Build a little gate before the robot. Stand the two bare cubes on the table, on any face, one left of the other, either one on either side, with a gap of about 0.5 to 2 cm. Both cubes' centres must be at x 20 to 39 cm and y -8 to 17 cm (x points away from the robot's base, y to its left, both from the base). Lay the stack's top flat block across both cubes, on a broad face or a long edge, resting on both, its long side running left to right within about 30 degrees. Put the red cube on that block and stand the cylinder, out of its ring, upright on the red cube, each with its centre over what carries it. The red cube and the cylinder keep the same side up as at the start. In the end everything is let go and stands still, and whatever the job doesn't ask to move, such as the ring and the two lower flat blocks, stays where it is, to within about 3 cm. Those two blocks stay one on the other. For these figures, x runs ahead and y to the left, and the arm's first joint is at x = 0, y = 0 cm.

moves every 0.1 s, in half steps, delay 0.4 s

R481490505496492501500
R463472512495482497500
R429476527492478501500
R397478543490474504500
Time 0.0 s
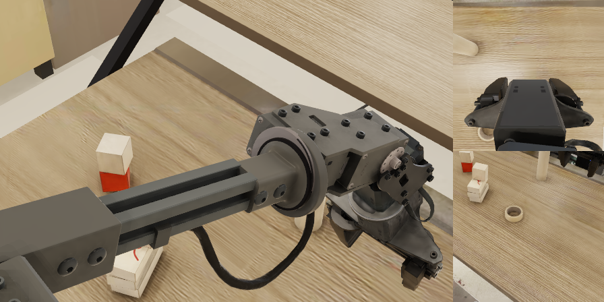C544 R528616337524594523428502569052

R379484552486468504500
R369486555485464506500
R368496562483464509500
R373506565483464509500
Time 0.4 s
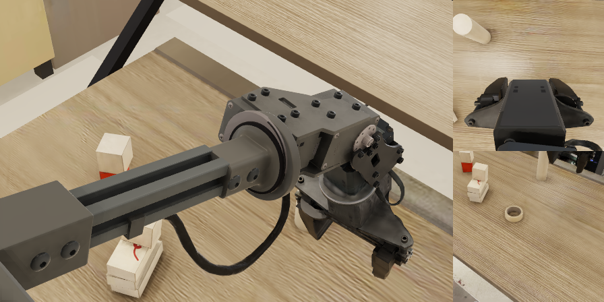C544 R516615340516597518421502561052

R386510557487468508500
R396514549489472510500
R435522527493480505500
R465530512494484503500
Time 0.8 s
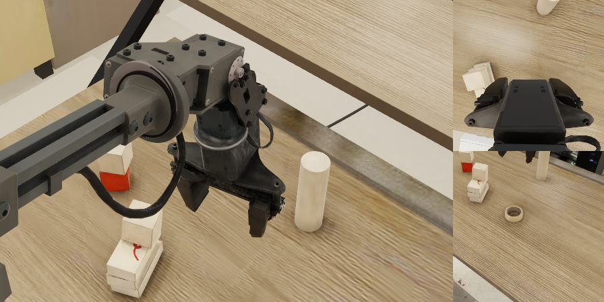C544 R493615348506599508411501545052

R488518504498492500500
R499504504
R501498506
R499496506
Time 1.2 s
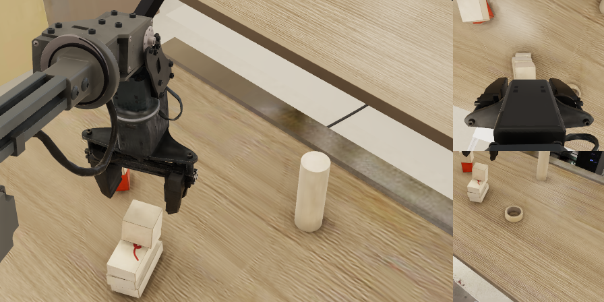C544 R477619355499600499405500530052

R501496506
R501496506
R501496504
R498498502
R500498502
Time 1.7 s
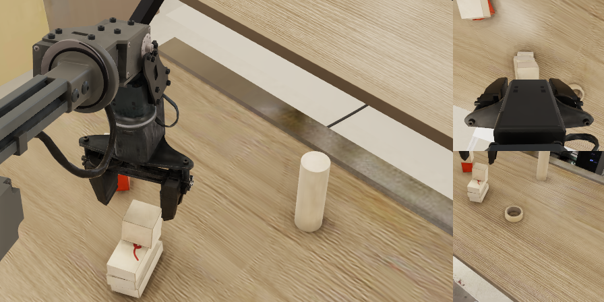C544 R476621355499600498404499530052

hold
hold
hold
R500516500
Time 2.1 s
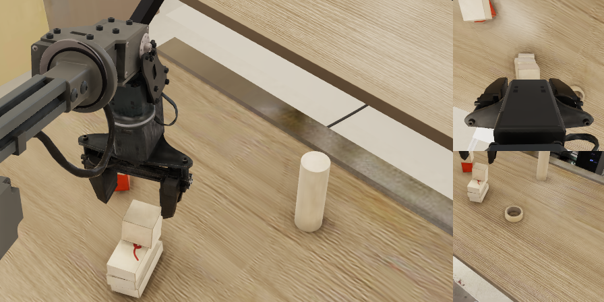C544 R476621356499600499404499529052

R500536500
R499544496
R499546496
R499536496498500500492
R499528496498500500492
R500516498498498500495
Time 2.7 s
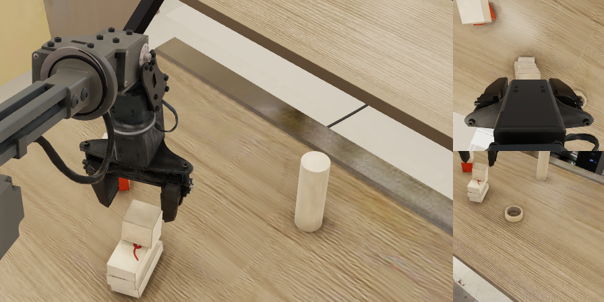C544 R476624356500600501404499529052

R500510498
R500506498
R498504498
R499504496
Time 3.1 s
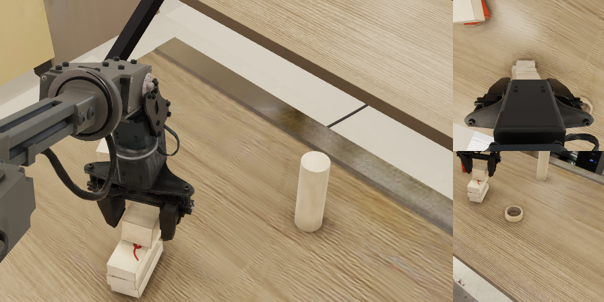C544 R476630356500600500404500529044

R500504498
hold
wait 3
R500500500500502500475
R500502500500502500475
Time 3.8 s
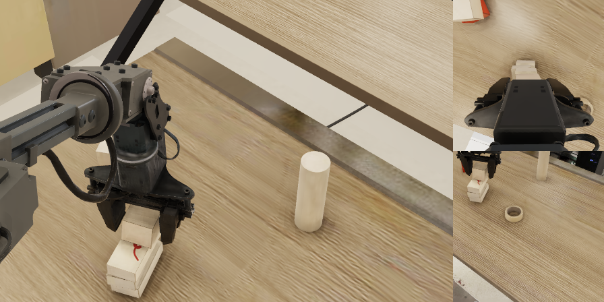C544 R476631356500600500404500528044

R500500500500500500486
R500500500500500500489
R498500500500500500489
R500500500500500500489
R501468506506500499490
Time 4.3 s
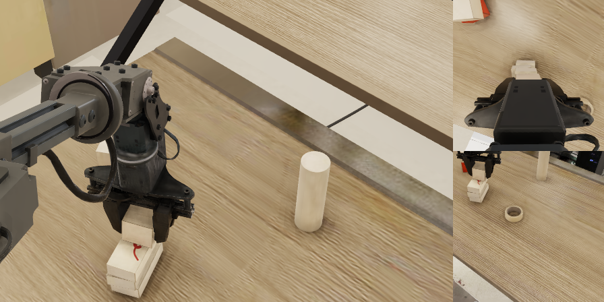C544 R476631356500600500404500528032

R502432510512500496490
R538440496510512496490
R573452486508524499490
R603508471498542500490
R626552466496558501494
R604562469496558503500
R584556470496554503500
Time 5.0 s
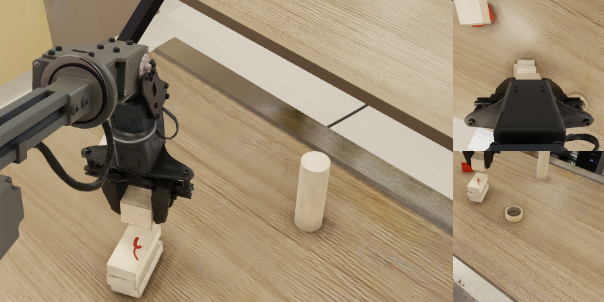C544 R479623356500600503405499532026

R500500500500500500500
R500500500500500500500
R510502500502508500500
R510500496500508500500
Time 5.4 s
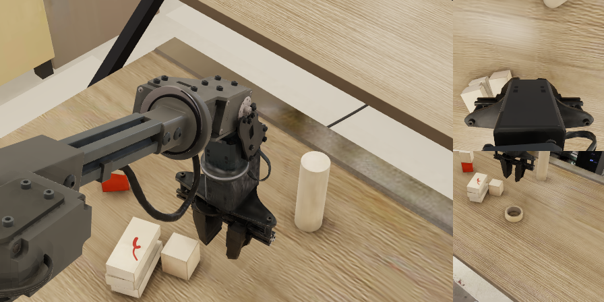C544 R498633350500600500422500563021

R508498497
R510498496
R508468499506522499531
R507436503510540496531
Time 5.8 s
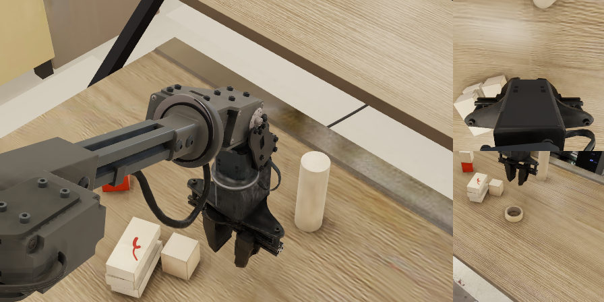C544 R497633351500600500421500561021

R495432507508556499519
R483438511506566501500
R466468505501572506500
R456484505499578508500
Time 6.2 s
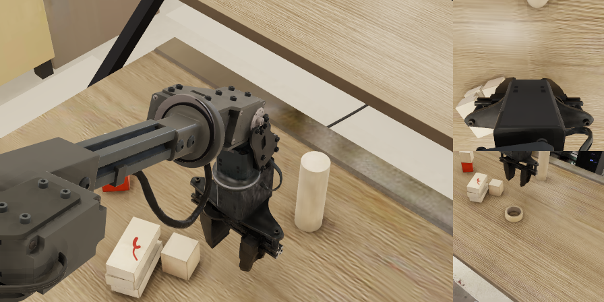C544 R498630350500600501431500572047

R451496510501578508500
R454500515505576505500
R459530513499566504500
R465552510493558507500
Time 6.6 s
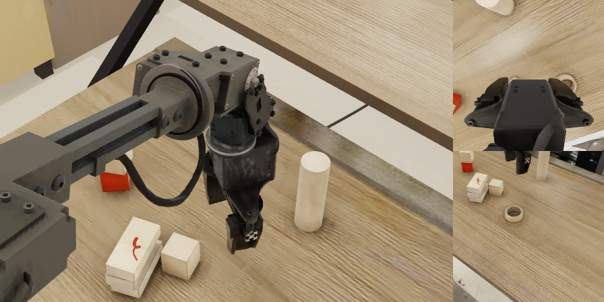C544 R495622351500600502481498598050

R478548503495538505500
R488542500496520503500
R494518499498508502500
R496506501
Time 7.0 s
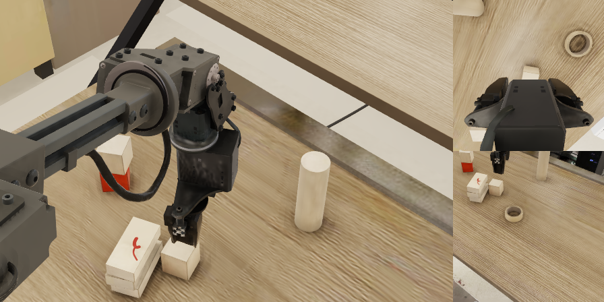C544 R487626353498600502534499594050

R496500501
hold
R496500501
hold
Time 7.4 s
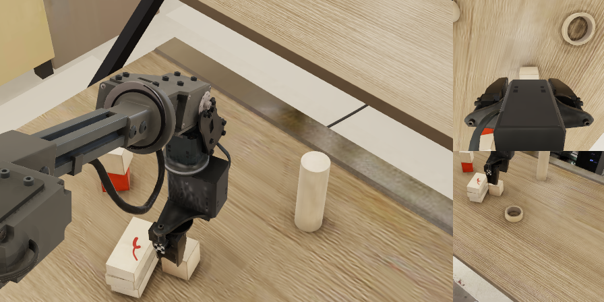C544 R486631353497600500542501591050

R494518501
R490534504500498500500
R488544502500496500500
R490542502500496500500
R494532499
R498524498
R500512498
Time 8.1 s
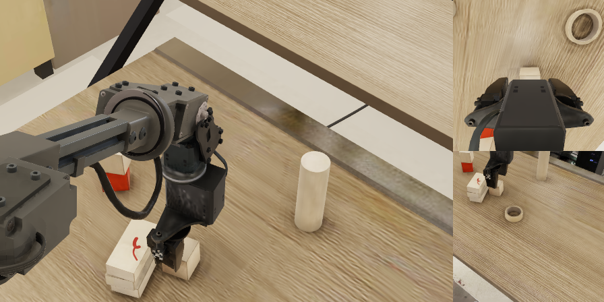C544 R485635354497600501541500591050

R500506500
hold
hold
hold
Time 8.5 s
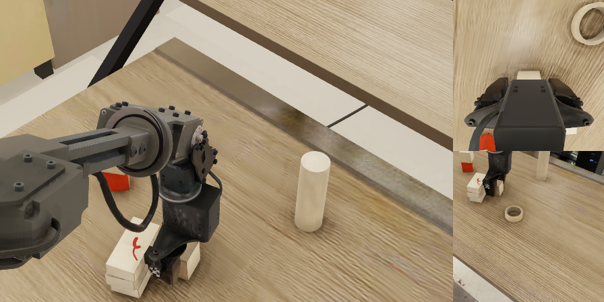C544 R484641354497600500541501591050

hold
R498502500500498500469
R500500500500500500469
R500500500500500502481
R500500500500500500492
R500500500500500500492
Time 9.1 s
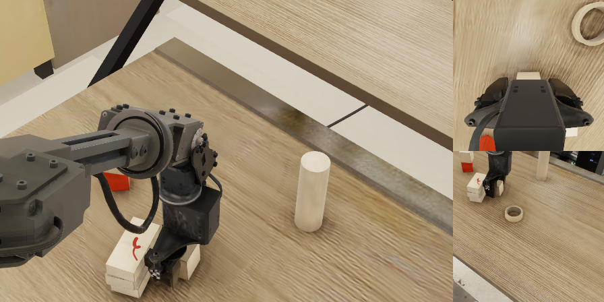C544 R484642354497600500541501591039

R500500498500500500491
R503466508506500499490
R504432515512498496490
R517430507509488494490
R528436500507476493490
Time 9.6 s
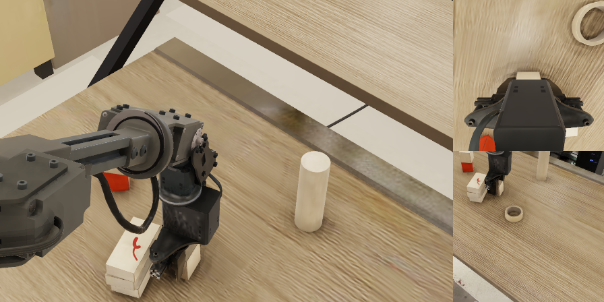C544 R484642354497600500541501591029

R537460488501458494490
R544472485499444494490
R549494478495434497490
R549512476492428499490
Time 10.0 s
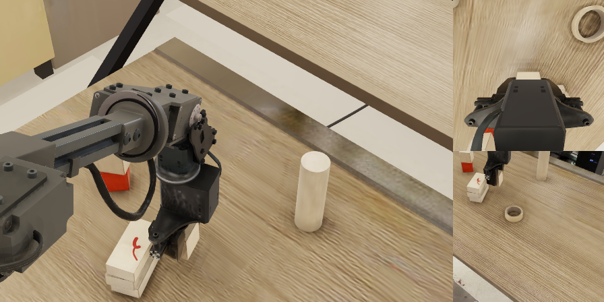C544 R484634355497600503534498594029

R549512478491426497490
R551508480495426497490
R548504482500438498490
R550508484499448496490
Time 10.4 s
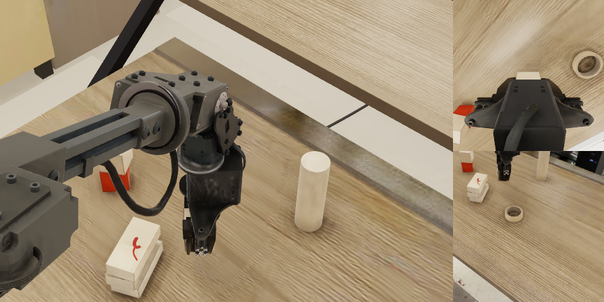C544 R491631352497600501479498598029

R532520485498464498490
R515532481494482501490
R508520487496494499490
R507508491
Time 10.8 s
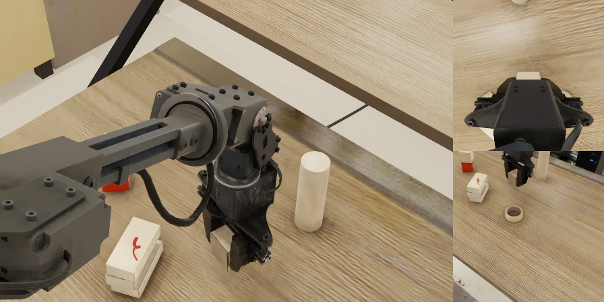C544 R499633350497600499434499575029

R507500495
R507498495
R507498495
R507498495
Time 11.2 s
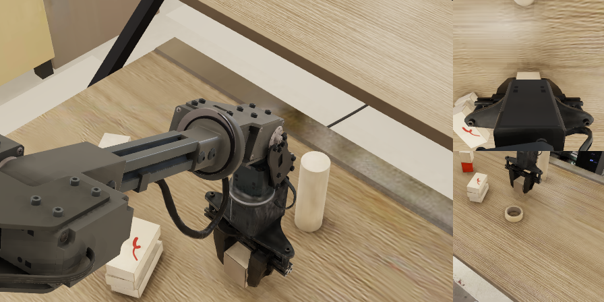C544 R500637349497600497428500569029

R506498497
R504498497
R504498497
hold
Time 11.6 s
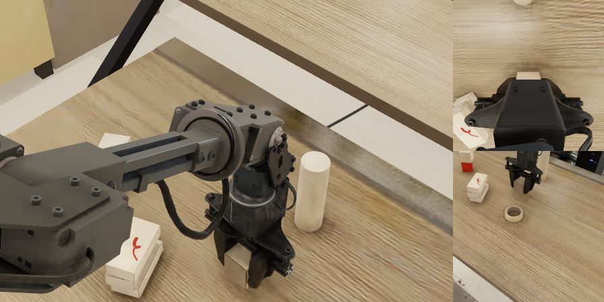C544 R500637348497600497428500569029

hold
hold
hold
R500512500
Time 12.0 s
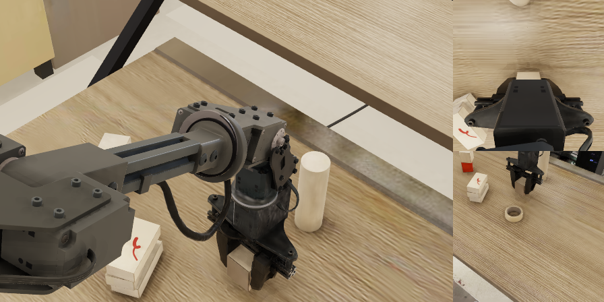C544 R501637348497600497428501570029

R498526500
R498526498
R497526496
R498514500
R498506500
hold
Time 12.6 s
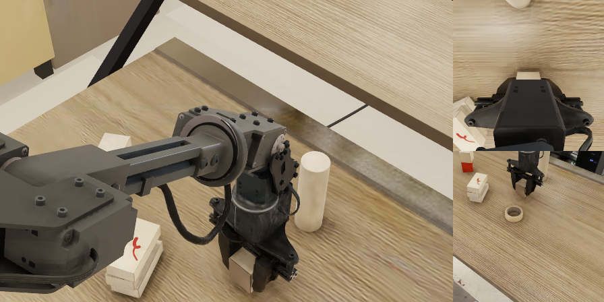C544 R501640348498600497428500570029

hold
R500502500500500502516
R500502500500500502516
R498500500500500500511
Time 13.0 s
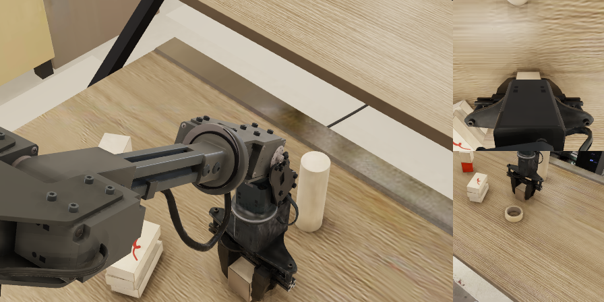C544 R501641348498600497428501570029

hold
hold
hold
R505464507506500497508
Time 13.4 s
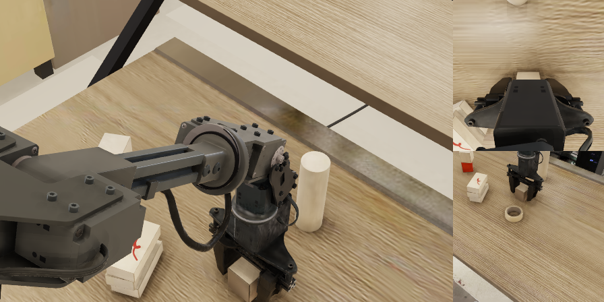C544 R501641348498600497428501570043

R508428515511500494508
R498396514509494494505
R488374516507488495500
R458402541502480498500
R431434566498474500500
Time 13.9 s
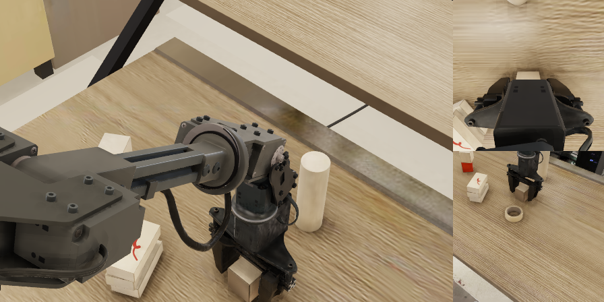C544 R501640348498600497428501570047

R403468588498464500500
R390488601500458500500
R390506599500456500500
R388512599502454500500
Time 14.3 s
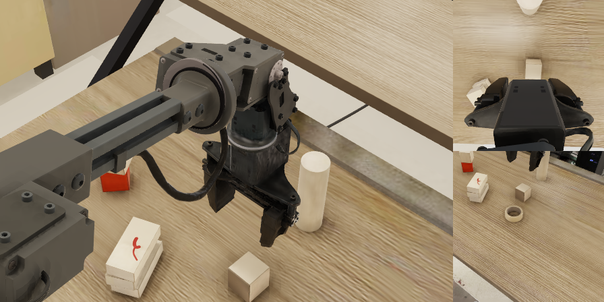C544 R496618354499600500422499562050

R400520583500458498500
R414526570500462498500
R443534539498474498500
R468540515496484499500
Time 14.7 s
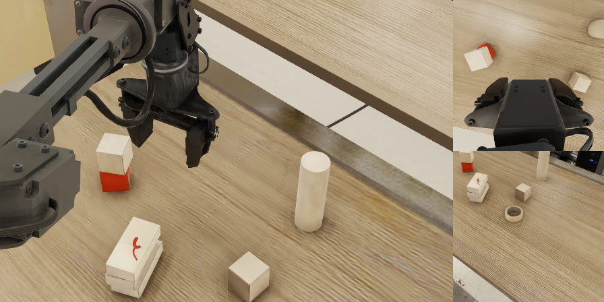C544 R480617371499600501410499543050

R486524502496492499500
R494506501
R494498501
R494498501
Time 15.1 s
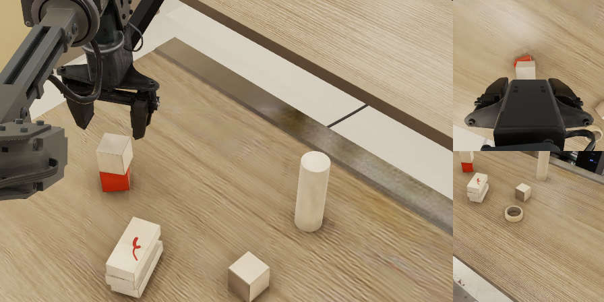C544 R466623383499600500403499522050

R494498501
R494500501
R496500501
R494500501
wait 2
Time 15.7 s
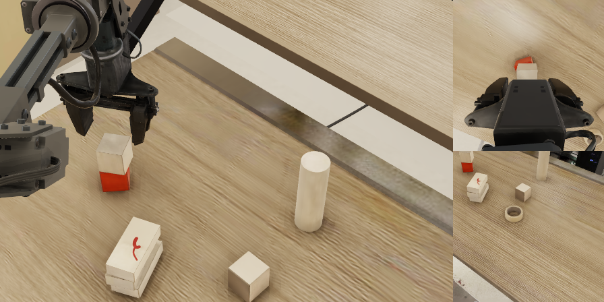C544 R466624383500600499402500522050

hold
hold
R502518500
R502536498
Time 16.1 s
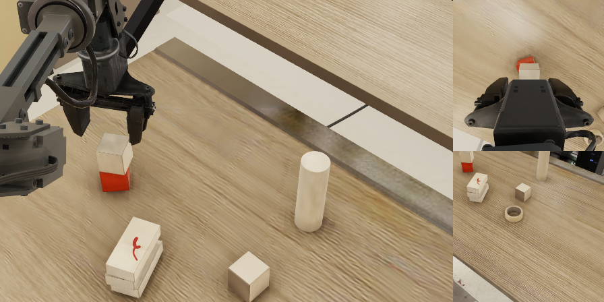C544 R466625383500600499402500521050

R500542498
R500544498
R500532498500500500495
R500526498500500500495
R502514498
R500506500
